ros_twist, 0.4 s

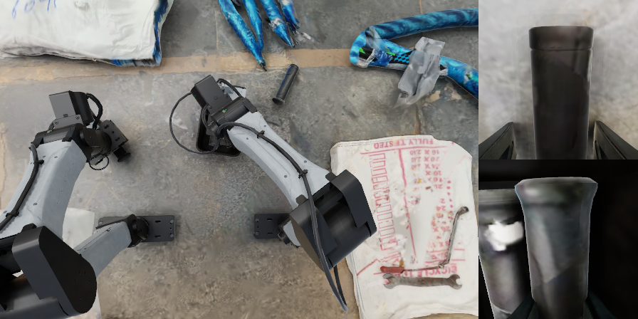R 286 -35 35, 17 -5 -98, -14 -99 3, 24. L 237 289 10, 12 10 -99, 64 -77 0, 55. Camera 150 7 714, 6 -11 -99, 0 -99 11

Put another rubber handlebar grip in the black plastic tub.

right_twist: {linear: {x: -0.003, y: -0.005, z: -0.007}, angular: {x: -0.03, y: 0.02, z: -0.01}}
right_gripper: {position: 0.016}
left_twist: {linear: {x: -0.031, y: -0.009, z: 0.061}, angular: {x: -0.04, y: 0.15, z: 0.00}}
left_gripper: {position: 0.017}
